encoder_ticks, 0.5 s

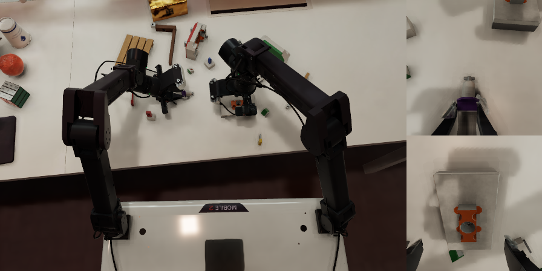R joints 33 128 112 -74 2 -59, 370 -74 61, -1 -3 -100, 100 4 -1, 83. L joints -8 121 79 -29 43 68, 419 125 19, 11 -72 -69, -99 -14 -1, 21. Camera -36 55 902, 33 0 -95, -3 -100 -1
2423,3504,3320,1210,2067,1372,83,1959,3422,2944,1723,2540,2820,21

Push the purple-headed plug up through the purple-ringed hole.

2426,3507,3315,1236,2057,1364,84,1959,3422,2944,1723,2540,2820,0
